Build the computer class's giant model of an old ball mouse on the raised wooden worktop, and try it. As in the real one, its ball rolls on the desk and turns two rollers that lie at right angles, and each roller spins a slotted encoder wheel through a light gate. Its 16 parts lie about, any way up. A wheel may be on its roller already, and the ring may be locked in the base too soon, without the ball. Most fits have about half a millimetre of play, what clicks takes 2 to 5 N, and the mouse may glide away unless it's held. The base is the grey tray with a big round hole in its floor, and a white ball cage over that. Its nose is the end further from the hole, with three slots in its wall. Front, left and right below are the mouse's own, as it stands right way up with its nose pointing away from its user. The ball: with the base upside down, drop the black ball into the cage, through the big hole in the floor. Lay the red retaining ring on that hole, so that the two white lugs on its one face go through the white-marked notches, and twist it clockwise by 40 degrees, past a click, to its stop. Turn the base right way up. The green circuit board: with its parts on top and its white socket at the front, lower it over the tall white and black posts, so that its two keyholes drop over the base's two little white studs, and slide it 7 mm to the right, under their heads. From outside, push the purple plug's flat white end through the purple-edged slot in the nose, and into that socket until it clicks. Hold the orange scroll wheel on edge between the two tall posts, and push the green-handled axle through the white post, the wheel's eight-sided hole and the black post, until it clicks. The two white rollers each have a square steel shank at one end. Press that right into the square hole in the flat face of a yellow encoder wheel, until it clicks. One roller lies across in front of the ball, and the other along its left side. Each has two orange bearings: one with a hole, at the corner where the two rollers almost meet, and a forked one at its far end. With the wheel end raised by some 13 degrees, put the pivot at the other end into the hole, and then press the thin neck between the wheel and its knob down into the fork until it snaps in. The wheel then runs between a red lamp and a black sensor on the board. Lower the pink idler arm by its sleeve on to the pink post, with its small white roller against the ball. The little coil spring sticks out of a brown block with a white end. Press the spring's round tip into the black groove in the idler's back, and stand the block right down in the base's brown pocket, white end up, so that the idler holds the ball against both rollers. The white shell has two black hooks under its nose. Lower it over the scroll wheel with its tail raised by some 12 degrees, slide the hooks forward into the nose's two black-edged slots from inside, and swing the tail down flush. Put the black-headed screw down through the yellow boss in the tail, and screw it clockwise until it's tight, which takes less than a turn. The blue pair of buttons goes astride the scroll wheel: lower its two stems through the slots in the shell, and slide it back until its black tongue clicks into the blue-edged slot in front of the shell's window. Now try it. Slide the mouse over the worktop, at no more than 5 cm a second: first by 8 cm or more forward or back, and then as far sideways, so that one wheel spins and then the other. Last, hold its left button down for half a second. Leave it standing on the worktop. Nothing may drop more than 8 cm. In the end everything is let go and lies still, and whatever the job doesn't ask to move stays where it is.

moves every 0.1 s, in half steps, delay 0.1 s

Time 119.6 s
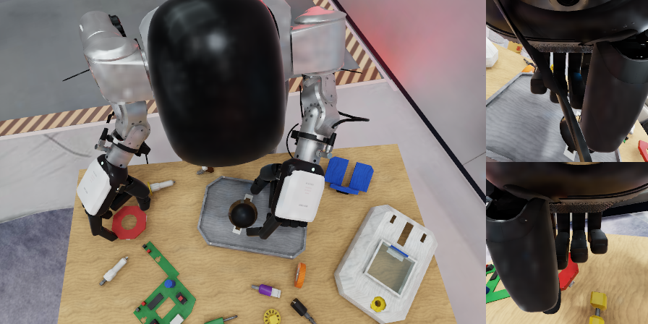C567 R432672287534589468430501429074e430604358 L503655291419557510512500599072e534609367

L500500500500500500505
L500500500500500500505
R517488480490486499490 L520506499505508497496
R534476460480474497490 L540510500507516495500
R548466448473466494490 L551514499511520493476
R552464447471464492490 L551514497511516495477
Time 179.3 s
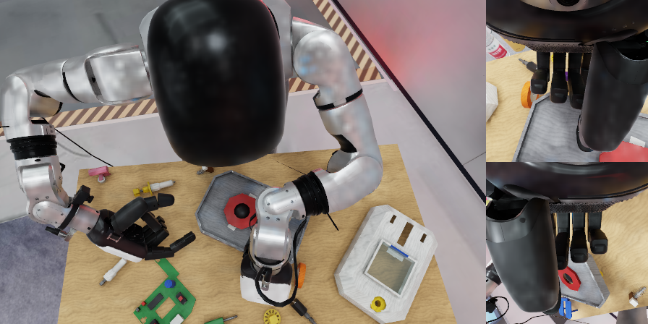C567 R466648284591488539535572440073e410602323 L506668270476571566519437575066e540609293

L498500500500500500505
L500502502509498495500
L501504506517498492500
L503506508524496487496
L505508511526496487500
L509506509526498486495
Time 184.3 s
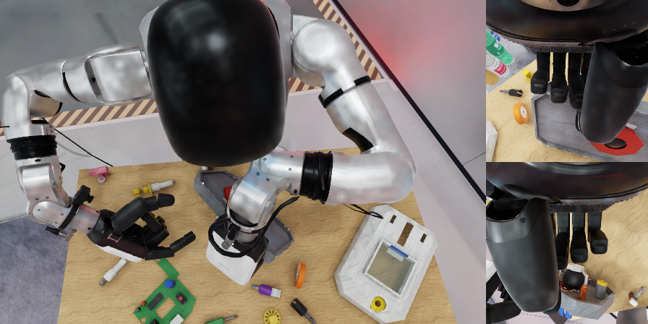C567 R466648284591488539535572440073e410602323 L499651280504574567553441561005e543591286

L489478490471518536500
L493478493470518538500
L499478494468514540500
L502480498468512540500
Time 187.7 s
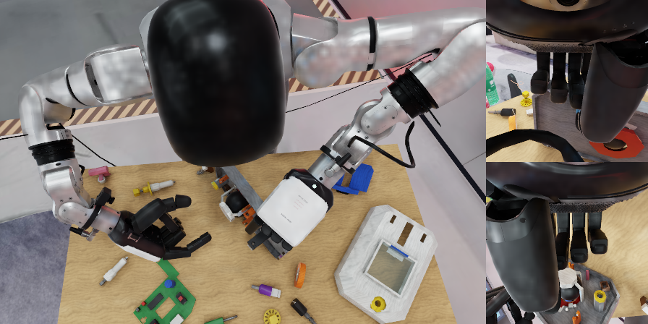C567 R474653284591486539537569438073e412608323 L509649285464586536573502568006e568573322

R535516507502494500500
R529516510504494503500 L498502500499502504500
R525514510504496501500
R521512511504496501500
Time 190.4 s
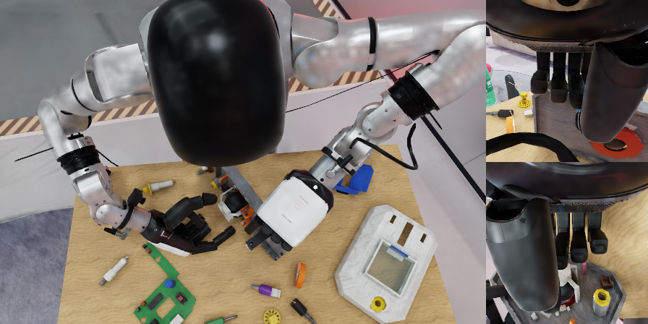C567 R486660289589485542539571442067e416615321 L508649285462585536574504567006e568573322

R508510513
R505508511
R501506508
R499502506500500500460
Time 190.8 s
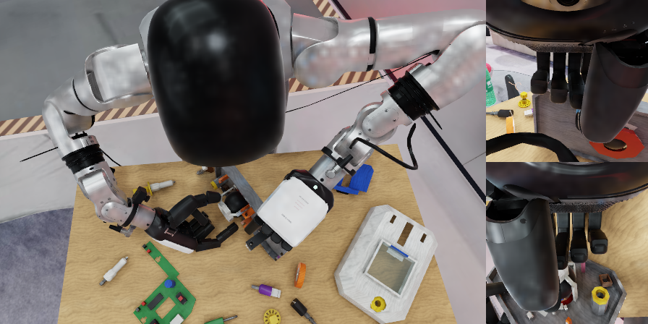C567 R488661290589485542540571442065e417616322 L508649285462585536574504567006e568573322

R499500504500498500460
R500502502500500500485
R501502504500500500485
R500502502500500500485
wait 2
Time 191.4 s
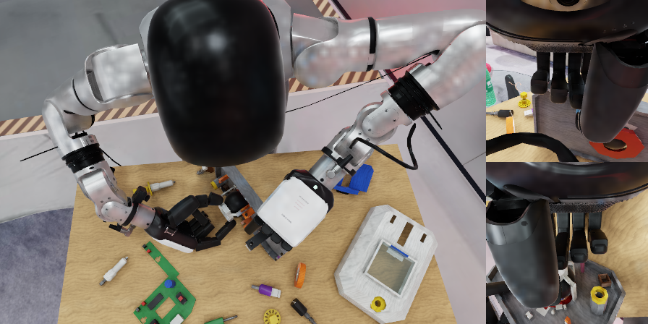C567 R488661290589485542540571442042e417616322 L508649285462585536574504567006e568573322

hold
hold
L500500500500500500530
L500500500500500502530
L502502500500500500531
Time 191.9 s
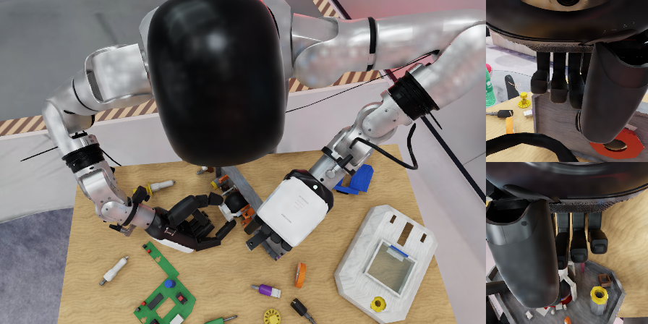C567 R488661290589484542540571442042e417616322 L508649285462585536574505567014e568573322

L506504501500500498519
L506506501500500498512
L506504501500500498506
L504504501500500498505
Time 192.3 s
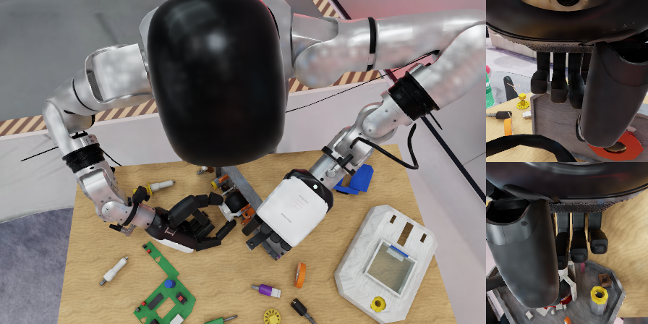C567 R488661290589484542540571442042e417616322 L508649285461585536574506567034e568573322

L502500502500500500505
L500500502500500500505
L500500502500500500518
L498498500500500500518
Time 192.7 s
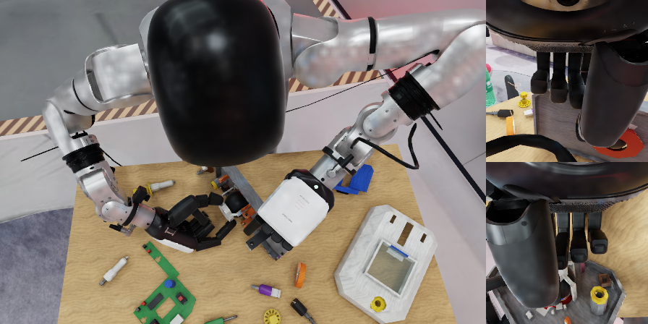C567 R488661290589484542540571442042e417616322 L508649285462585536574505567037e568573322

L498498500500500500512
L498500500500500500506
L500500498500500500506
L500500498500500500506
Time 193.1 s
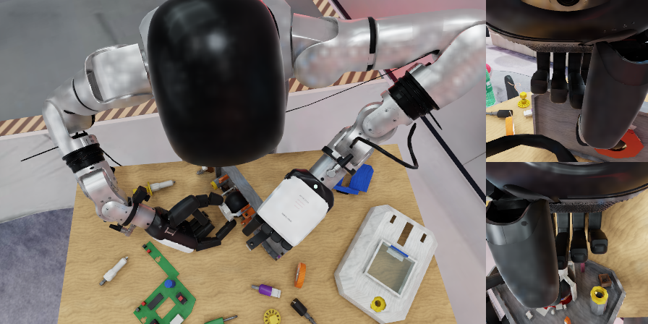C567 R488661290589484542540571442042e417616322 L508649285462585536574505567047e568573322

L501488496500500500505
L503478494500500498505
L505466493500500500505
L503458492502500502505
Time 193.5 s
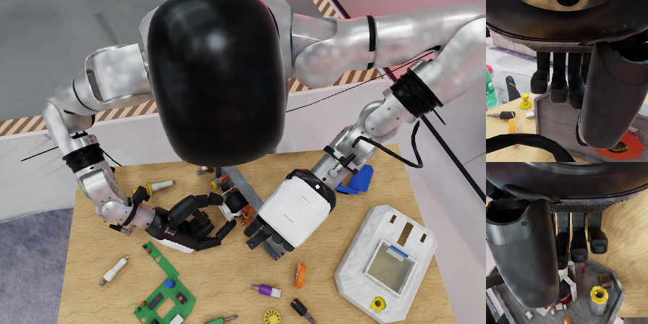C567 R488661290589484542540571442042e417616322 L509647285463586536574504567047e568571323

L506452489502500502505
L506448489502500502505
L503466492502500502505
L503484496502498502505
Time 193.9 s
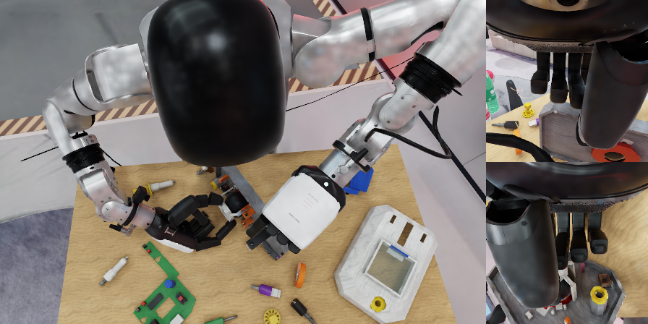C567 R488661290589484542540571442042e417616322 L510639283463586536575504566047e565564325

L501498496502498502505
L503498494500498500505
L503500494500498500505
L505500495498498500505
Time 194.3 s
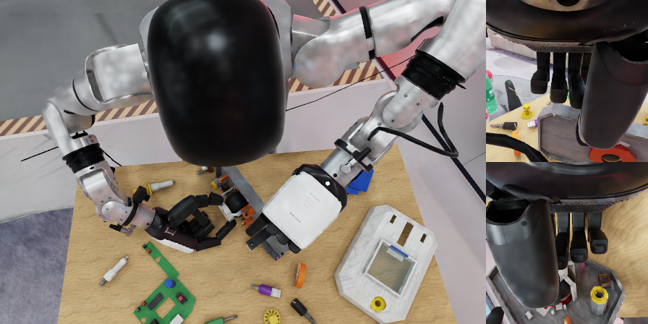C567 R488661290589484542540571442042e417616322 L510638283462585537575504566047e565563326

L505500495498498500505
L503500496500498500505
L502502498500498498505
L502502500500498498505
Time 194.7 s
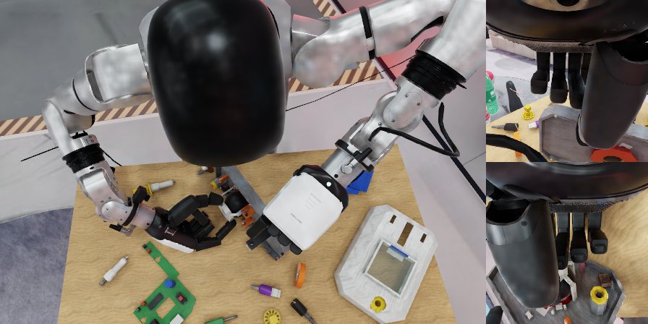C567 R488661290589484542540571442042e417616322 L510638283462585536574505567047e565563326

L500500500500500500505
L498498502500502502505
L498498502500500500505
L500500500500500500505
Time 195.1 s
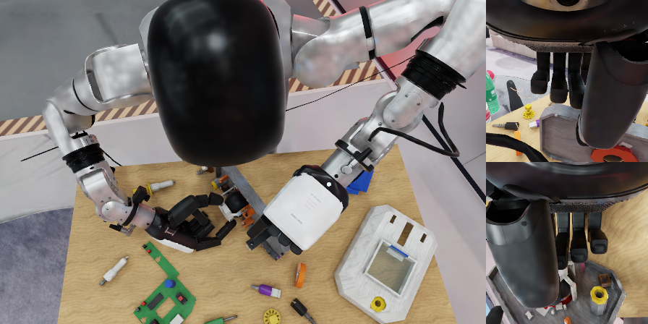C567 R488661290589484542540571442042e417616322 L510638283462585536574504567047e565563326

L500500500500500500505
L500500500500500500505
L500500500500500500505
L500500500500500500505
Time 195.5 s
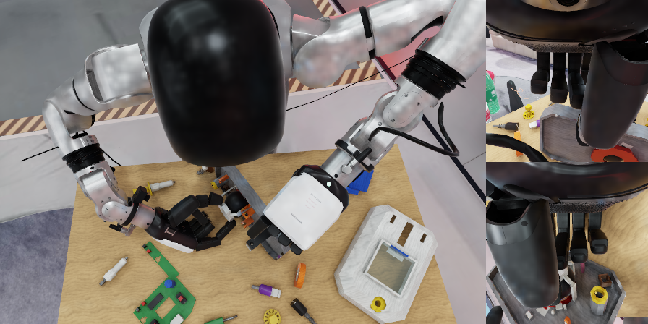C567 R488661290589484542540571442042e417616322 L510638282462585536574504567047e565563326

L500500500500500500505
L500500500500500500505
L507492493509508507500
R500500500 L516484486516516514500
L537482467513510520487
L553484451505500521487
L551488455500494516493
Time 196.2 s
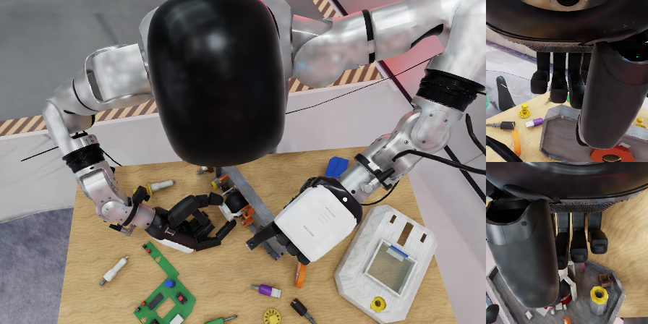C567 R488661290589484542540571442042e417615322 L514637280458579545578506563045e566566324

R499492496492492511490 L552510461488494510500
R497484492483486522490 L554528463477494505500
R497484492485488520490 L542528474479496503500
R498482486481488520490 L527516484488498500500
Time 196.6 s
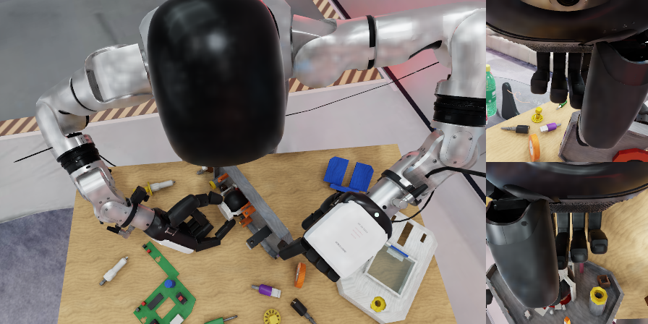C567 R487660291587493548538571441042e415613320 L522640274452579538575514564041e568571322

R499482482477486523490 L509500491
R497480479468482528490 L503496494
R499480478466482528490 L501494494
R499482476464482525490 L503494492
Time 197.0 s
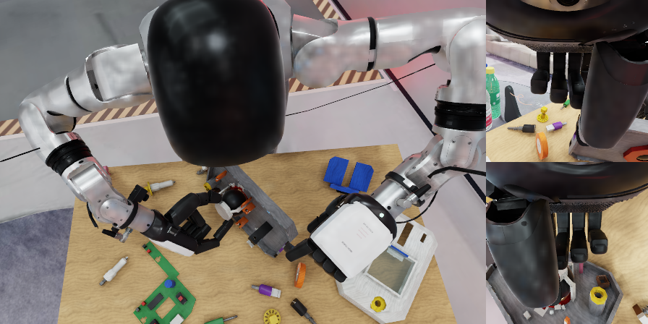C567 R486658290582512557534570437042e413609316 L524641273452580536576516563041e568572321

R500484474464482525490 L503494492
R502486474462482523490 L503496492
R503488476460480523490 L501496494
R505492480461478521490 L499496496
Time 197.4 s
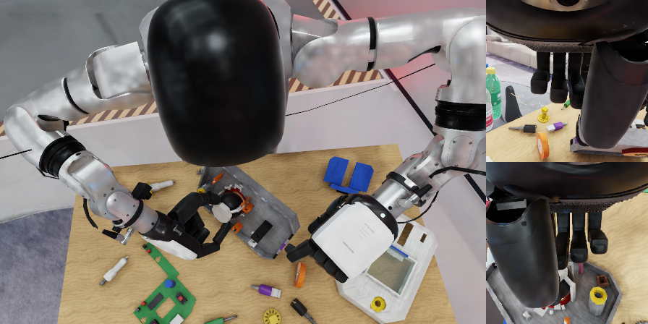C567 R486657289571535562531563429042e412605310 L525641273452580536575517564041e568572321

R503494480459478520490 L498496498
R503498478457480520490
R499500476455480520490
R497504475455482520490
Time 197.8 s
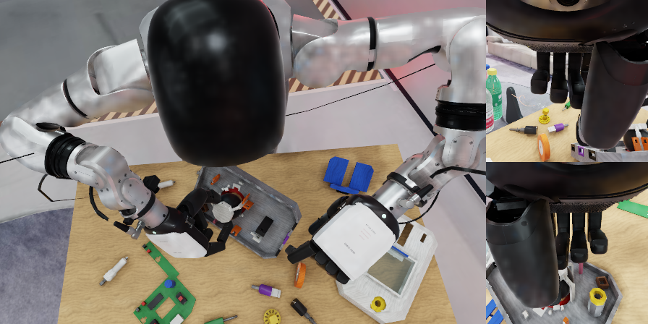C567 R487657289556555562535553422042e414603304 L525641272452580535575517564041e568572321

R497506475455482520490
R497514477460480515490
R501512508481486509490
R517502535494490499490e528438443
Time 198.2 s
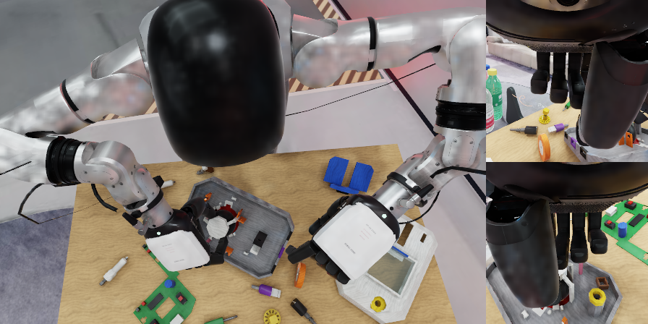C567 R484659281542576549537535414042e416595295 L525641272452580535575517564041e568572321

R508504531487490506490e564412406
R498516540480486511490
R483534546475482519490
R467540536475484523490
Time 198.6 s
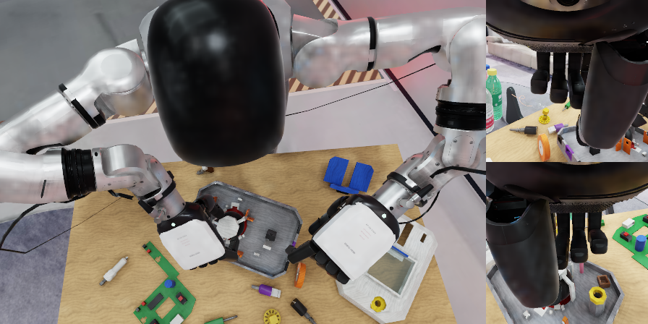C567 R488659282535584541546523414042e425587282 L525641272452580535575517564041e568572321

R482524512470490510490
R498508502479492503490
R503504496479490503490e508542501
R505506495481490503490e503548506
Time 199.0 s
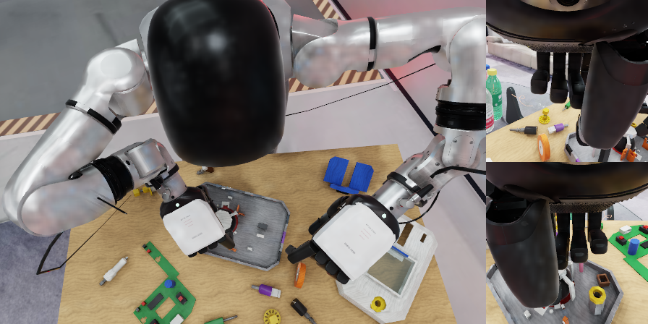C567 R485664286525592530551514415042e437590275 L525641272452580535575517564041e568572321

R509504493482490501490
R507506491482490501490
R509508491480490501490
R512504488482492499490e472562541
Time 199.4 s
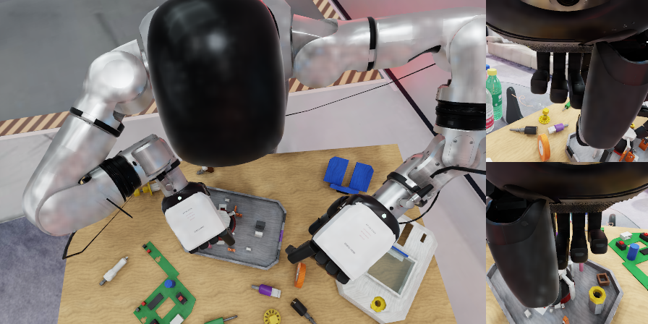C567 R484666287521595522555507417043e436598277 L525641272452580535575517564041e568572321

R513496482486494498490
R513494482492498497490
R510494483494500497490
R510494485494502497490
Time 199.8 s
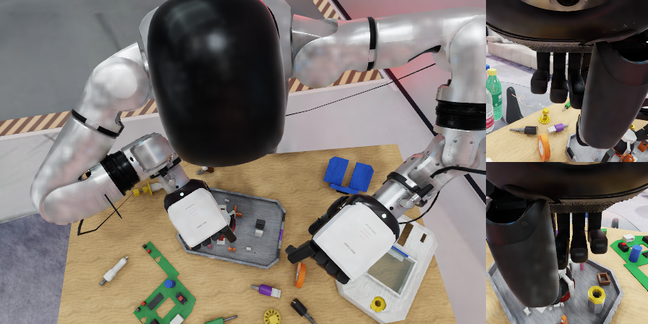C567 R484667287519596520558505419042e433605281 L525641272452580535575517564041e568572321

R510494485494502497490
R510494487495502495490
R510494489
R509494491
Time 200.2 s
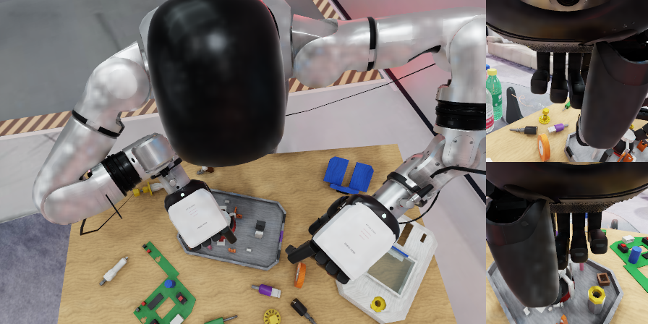C567 R484667286519596518558504419042e433606282 L525641272452580535575517564041e568572321

R507494493
R507494495
R506494497
R505494497
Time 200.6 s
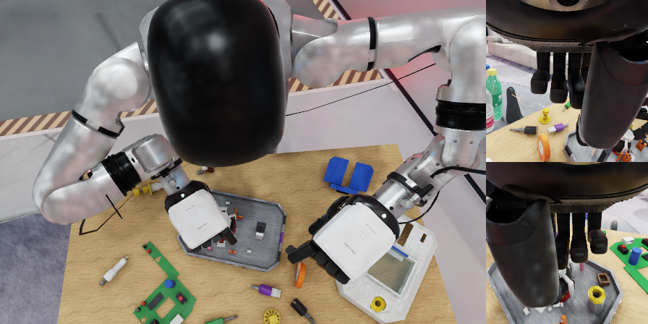C567 R485667286519597517558503418042e433606282 L525641272452580535575517564041e568572321

R504496499
hold
R501500504
R501500504
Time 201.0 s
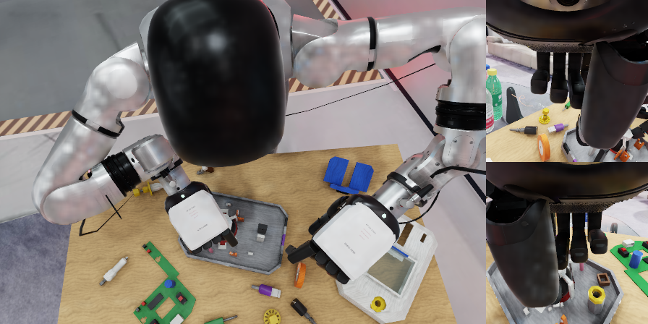C567 R485666285520597516558501418042e433606281 L525641272452580535575517564041e568572321

hold
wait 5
R500500502502500500514
hold
R500498502502500498515
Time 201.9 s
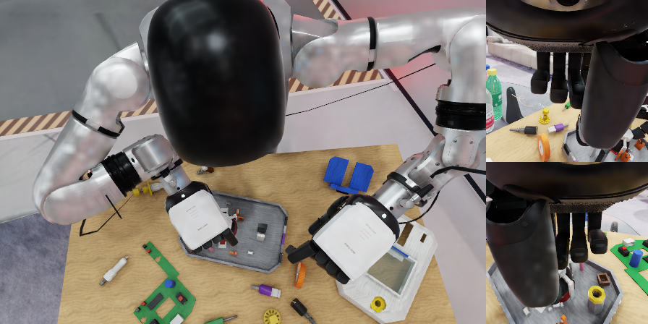C567 R485667285520596517558502418043e433606281 L525641272452580535575517564041e568572321

R500498500501500496508
R500498500501500496521
R500498502503498496519
R495488505512498486512
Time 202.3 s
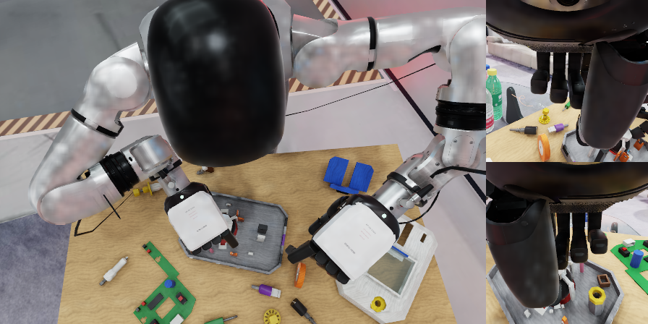C567 R485666284522596516557501418057e432603281 L525641272452580535575517564041e568572321

R493476509522498473506
R492472527532496462505
R493480550538492461500e389438614
R495480538532490462500
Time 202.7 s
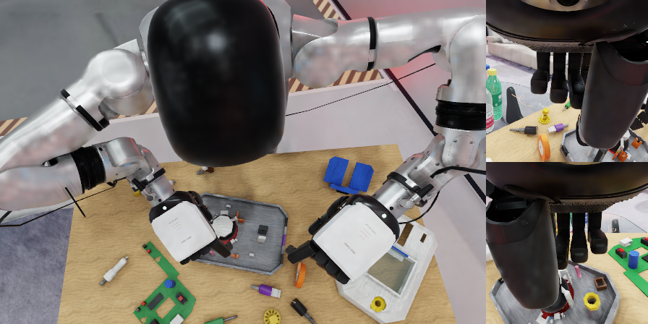C567 R483662282537590524553500415061e423590285 L525641272452580535575517564041e568572321

R503476523525484463500
R498490518517488478500
R496502518511492491500
R492510513504494501500
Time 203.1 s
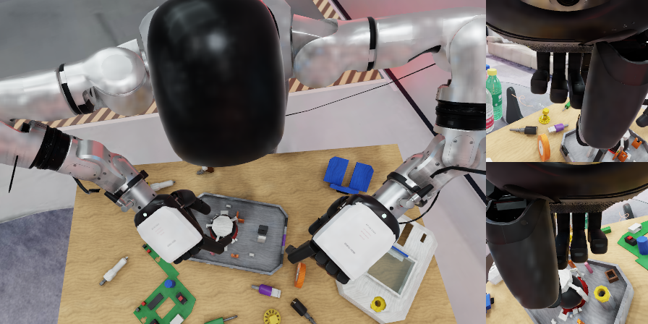C567 R483657284553577536556500417061e412585300 L525641272452580535575517564041e568572321

R489512507
R489512505
R488512502
R492510503
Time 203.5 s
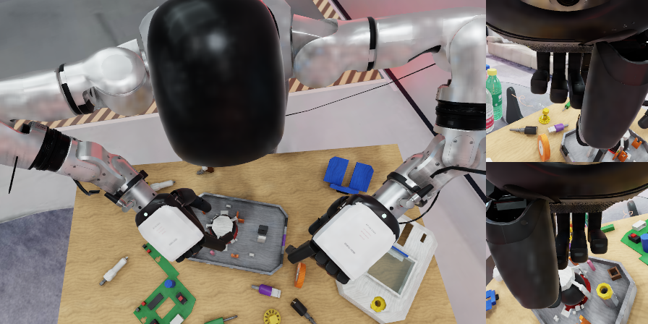C567 R483658285553577537558500418061e413585300 L525641272452580535575517564041e568572321

R494506503
R498502502
hold
hold
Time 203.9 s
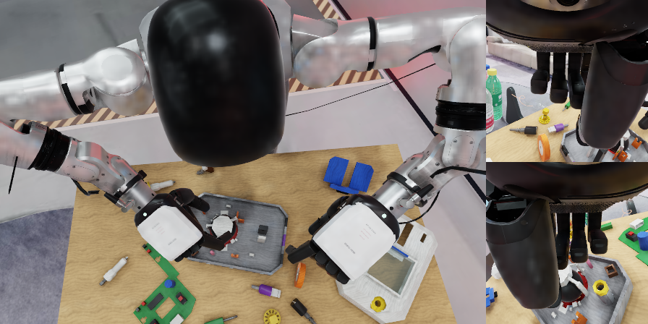C567 R482658285551577538558501419061e412584301 L525641272452580535575517564041e568572321

hold
R475486505503500496500
R452474509507500491500
R463476507503500492500
R474474514503492490500
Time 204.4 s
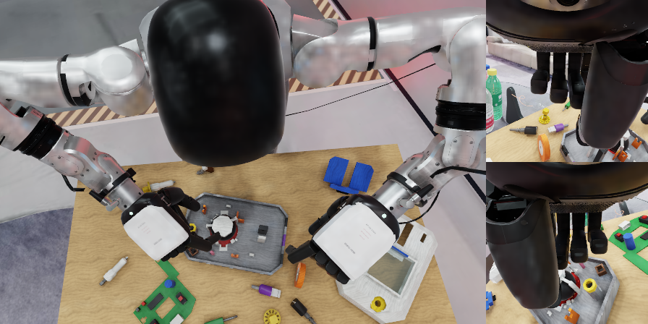C567 R477656285554575538555502417061e410583310 L525641272452580535575517564041e568572321

R472474514505494491500e502476516
R462474509505498491500e502472512
R482476496499498492500
R474464482496502487500
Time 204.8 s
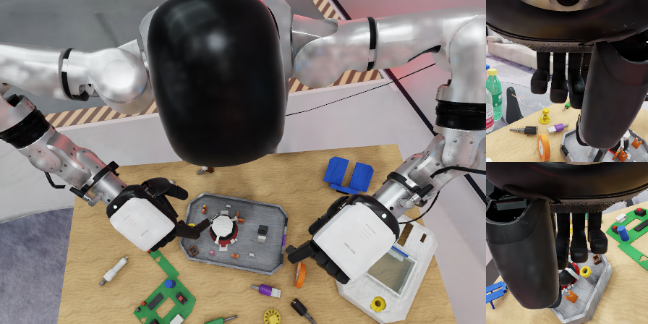C567 R471654290555571544560504420061e410579315 L525641272452580535575517564041e568572321

R454462498504504488500
R460472500505504491500e504480501
R485478490499502492500
R501486478495504495500
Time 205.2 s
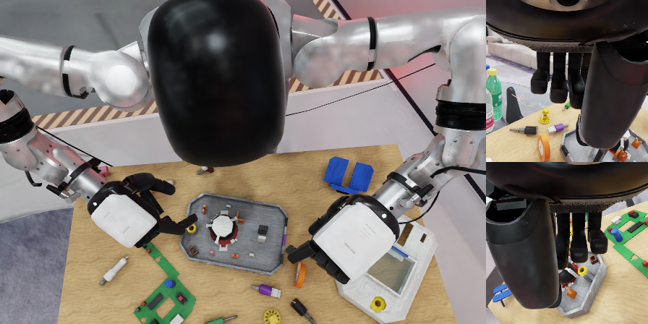C567 R465650292557568546560503420061e410576315 L525641272452580535575517564041e568572321

R500494488
R499496490
R497498490
R497498492
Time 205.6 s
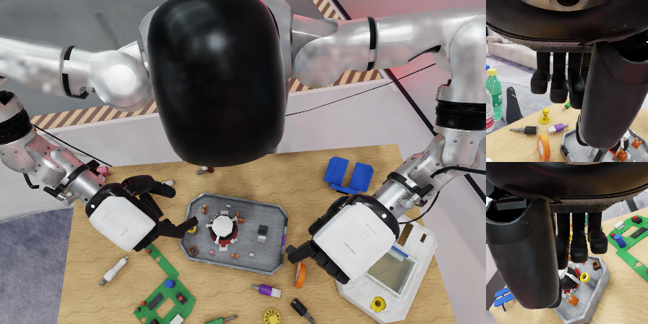C567 R466649290559567545560501420061e410577315 L525641272452580535575517564041e568572321

R497500494
hold
hold
Re500500498
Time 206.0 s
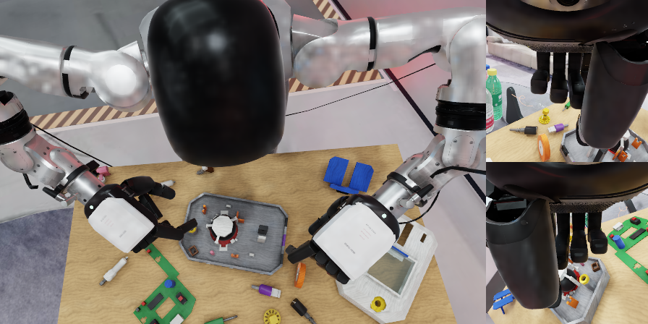C567 R466648289559567544559501419061e410576315 L525641272452580535575517564041e568572321

R498502502500498500500e501500496
R498502502500494502500e501500492
R499502504500490502500e500500488
R501502508502486502500e501500482
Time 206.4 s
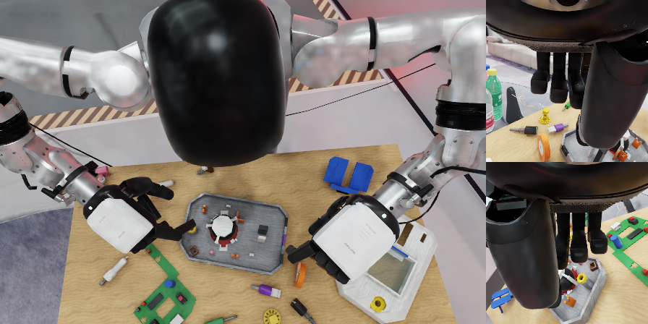C567 R465649289558568545560502420061e411576314 L525641272452580535575517564041e568572321

R503504508504482503500e501502478
R503506508504480503500e501502476
R505504507502480502500e502504474
R507504509504478503500e504506472
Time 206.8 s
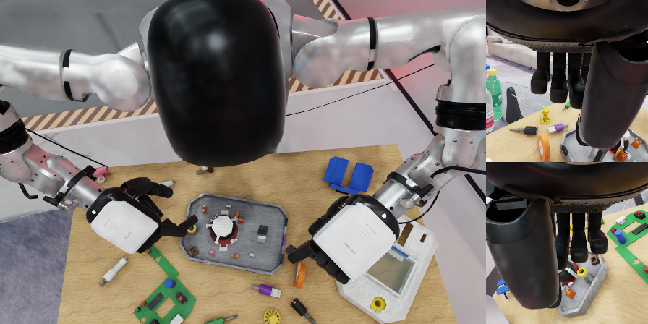C567 R465651291552568553567506426062e411577311 L525641272452580535575517564041e568572321

R511502506502476500500e504510472
R516500502503476496500e504516470
R518500504503476494500e504518470
R521500507503478492500e504522472
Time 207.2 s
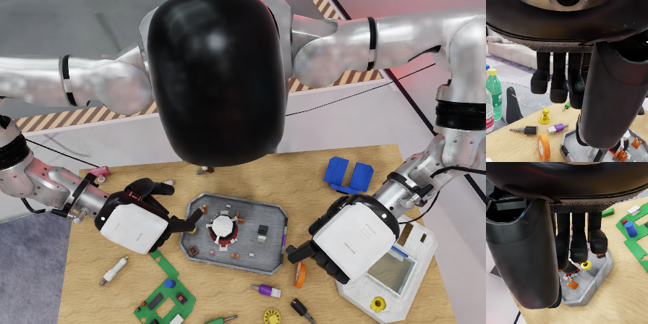C567 R466652294543566562577509437062e411579306 L525641272452580535575517564041e568572321

R526496504501478490500e503524476
R530494504502480488500e503528480
R529494506504482486500e502532484
R529494508504486484500e502534488
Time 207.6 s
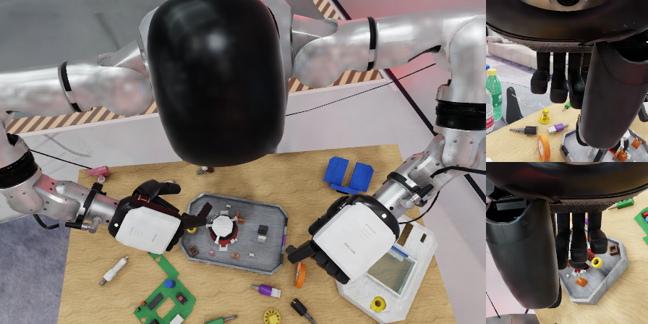C567 R470653296538561569585507447062e412584302 L525641272452580535575517564041e568572321

R527492506504490484500e501538496
R526490500502496482500e497538506
R528484486499500480500e496540514
R528478472493504479500e495540520
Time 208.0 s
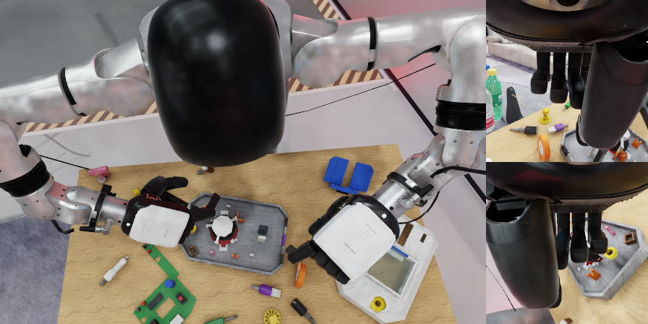C567 R474654301539552576587505452062e412590301 L525641272452580535575517564041e568572321

R521476465491508481500e495534523
R510480469494510483500e494530525
R503480466492514485500e496528530
R492486469494518487500e493522535
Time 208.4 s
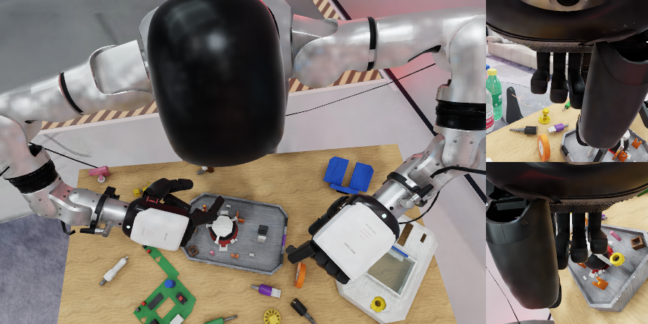C567 R476652298548548573585497447062e411596306 L525641272452580535575517564040e568572321

R482488471495520491500e492516539
R474488468493522493500e494512540
R466490471494524497500e494506544
R460490470492524501500e494502544
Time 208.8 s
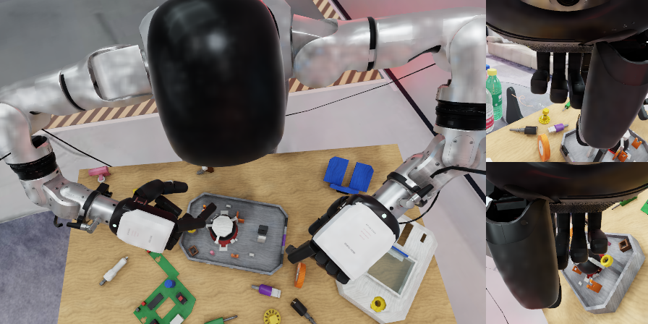C567 R472652296558546567577495436062e410600313 L525641272452580535575517564040e568572321

R454492471492524503500e494498542
R449492475491524505500e494494540
R446492480493524507500e497492538
R446492484495522509500e497488536
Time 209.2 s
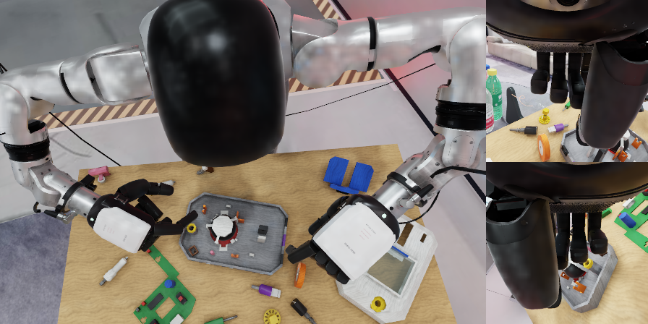C567 R463653294566549557567497426062e409599321 L525641272452580535575517564040e568572321

R450492485493518509500e498488530
R453492487493516509500e498490526
R457492492495514507500e499490524
R464492495495512507500e499490520
